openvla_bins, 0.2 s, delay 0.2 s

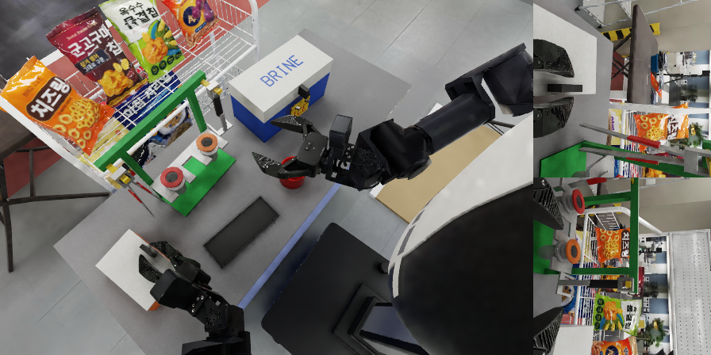R -26 -98 629, -89 -35 29, 44 -81 38, 94. L -270 171 620, -77 -33 54, 56 -76 34, 30. Camera 704, 0 -42 -91

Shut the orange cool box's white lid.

128 128 128 128 128 128 255 140 128 108 128 128 129 219
